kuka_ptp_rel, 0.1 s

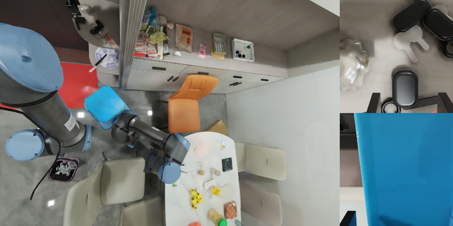R joints -14 -222 -74 -64 271 -91, 233 62 -567, 26 97 0, 0 0 -100, 88. L joints -67 -116 -88 -65 80 87, 667 391 125, 7 -15 -99, -91 -42 0, 50. Camera 175 28 878, 18 -33 -93, 28 -89 37

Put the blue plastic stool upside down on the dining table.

R: PTP_REL {A1 2.25, A2 -0.03, A3 0.06, A4 -0.02, A5 3.83, A6 -0.02}
R: GRIP(87.4)
L: GRIP(50.1)
